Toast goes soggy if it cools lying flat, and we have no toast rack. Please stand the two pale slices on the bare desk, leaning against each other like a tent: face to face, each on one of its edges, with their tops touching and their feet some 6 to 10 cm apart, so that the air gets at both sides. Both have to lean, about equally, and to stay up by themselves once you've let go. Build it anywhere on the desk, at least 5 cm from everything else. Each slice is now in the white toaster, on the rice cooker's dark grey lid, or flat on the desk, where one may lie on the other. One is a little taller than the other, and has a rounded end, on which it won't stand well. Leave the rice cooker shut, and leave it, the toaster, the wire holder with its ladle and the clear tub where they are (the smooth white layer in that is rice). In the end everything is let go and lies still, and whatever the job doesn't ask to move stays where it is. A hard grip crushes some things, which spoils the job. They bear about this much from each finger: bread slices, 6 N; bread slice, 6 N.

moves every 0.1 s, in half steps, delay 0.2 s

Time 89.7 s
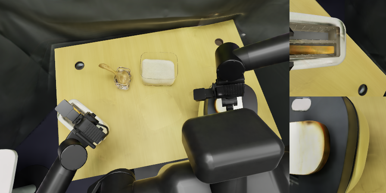C572 R593702307539592500501500600092e621600314 L434706288461586531563500578038e425651191

hold
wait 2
R481526500499500510507
R462552501500498521507
R462564495497500522512 L486518512
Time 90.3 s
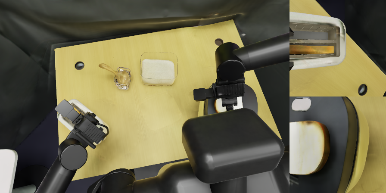C572 R591705309534594501500499600095e622603314 L434706288461586532563500578038e424650192

R469560491497500518508e505526504 L472538525e471470533
R486552491497500510506e493510504 L463550531498500499500e466466542
R504542495 L465552527
R526526497 L471544520
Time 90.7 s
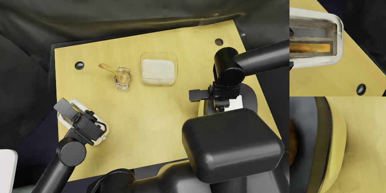C572 R585716308524597500500500600106e626609314 L429713293462587532563499578038e421647196

R544512494 L478534516
R552504495 L483532514
R551500497 L484532512e491494522
R532500497e525484487 L489518507e491492514
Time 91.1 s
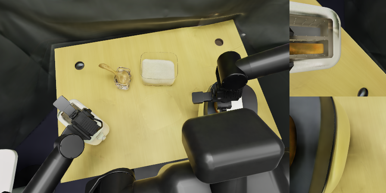C572 R593718308524597500500500600106e629610312 L425720297462587532563499578038e419646201

R511500497e504484495 L495506503
R502496501502500501492 L498502499500502500485
R500494500500500500492 L498502499500502500485
R499492498500500500488 L499502498499500502479
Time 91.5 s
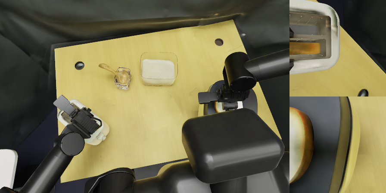C572 R596718308524597500500500600105e633608310 L424721298462587532563499577033e418645203

R498492499500500500493e489480501 L499502498499500502487
R498496499e489482501 L501502498500500500492
hold
hold
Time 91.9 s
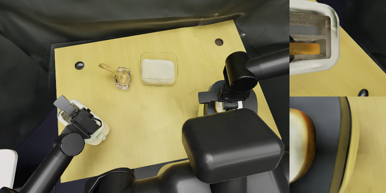C572 R595717308524597500500500600094e632606310 L424722297461586532563500577014e418645203

hold
R501478498 L500468500
R501456498 L500436500
R498442506 L499418504
R498442506 L498420499
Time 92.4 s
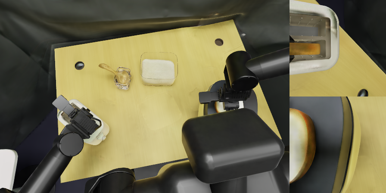C572 R596713307524597499500501600094e633604309 L424716297461587532563500578014e418644202

R498464506 L498420499
R498488506e489470495 L498418501e498482493
Re487478500 L499450504e494482498
R503498503 L499482502
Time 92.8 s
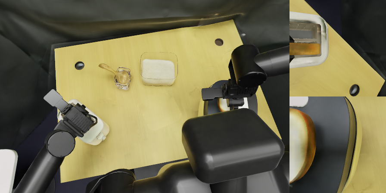C572 R595706307523597499501501600094e634598307 L424700297462587532563499578014e418642199

hold
hold
hold
hold
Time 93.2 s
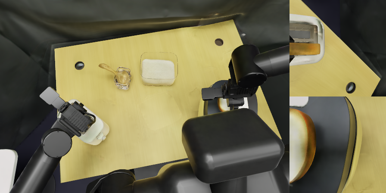C572 R596705308524597500500500600094e633596307 L424698297461587532563500577014e417639200

R444490491500508519500 L545496512500524500500
R388480484501514538500 L589492523500548500500
R359472488505516545500 L609496527500560500500
R360472486507518546500 L609502525498560501500
R362476485508518549500e518538503 L604516523498560501500
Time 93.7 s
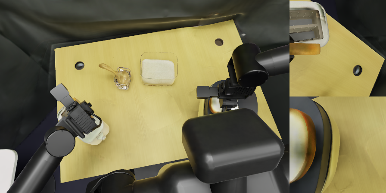C572 R577702305503600500509500600094e634597307 L438697301472586542582499558014e415635204

R363482483508518550500e522556505 L599528524499560502500
R370492481508520555500 L593548518498560501500
R380498482510520555500 L590558515498560501500
R397506481513520554500 L582572513497560503500
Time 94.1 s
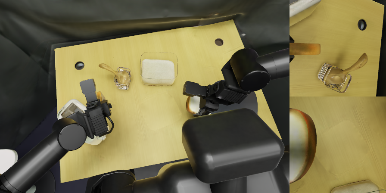C572 R546698304463592512525497597094e637607307 L461703308494586551599499513014e412623223

R405514483513520554500 L580582512495560503500
R418524481513520552500e509628492 L581588508495558503500
R429532480516520551500e498640487 L581584510497558503500e539504625
R433536480516520551500 L583584509495560503500
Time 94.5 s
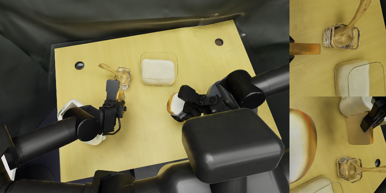C572 R528698304436571529538495593094e638624307 L476715311512586550597500477014e415615244

R436540483516520549500 L584584513498558501500
R436542485519520546500 L550552509498534501500
R434542484524520545500 L515522498498510501500
R459532485513510525500e459590464
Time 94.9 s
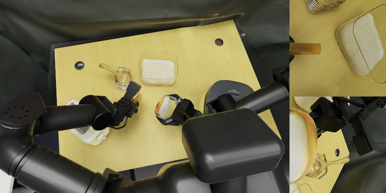C572 R513702304421536550552497585094e633648304 L490729313528587541583500444014e422616263

R487522488500502506500e492538479
hold
hold
hold
